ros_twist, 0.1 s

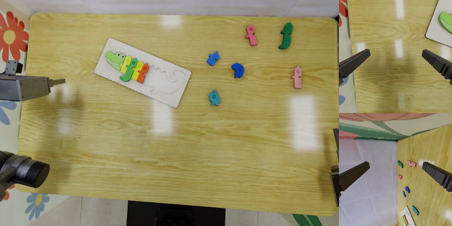R 314 -406 143, 94 -2 -35, -35 2 -94, 92. L 398 388 99, 32 -2 -95, -1 -100 2, 92. Camera 294 -5 626, 6 6 -100, 6 -100 -6

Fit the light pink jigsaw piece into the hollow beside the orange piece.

right_twist: {linear: {x: 0.009, y: 0.022, z: -0.005}, angular: {x: 0.01, y: 0.10, z: 0.00}}
right_gripper: {position: 0.080}
left_twist: {linear: {x: 0.000, y: -0.021, z: -0.012}, angular: {x: 0.00, y: 0.04, z: -0.15}}
left_gripper: {position: 0.092}
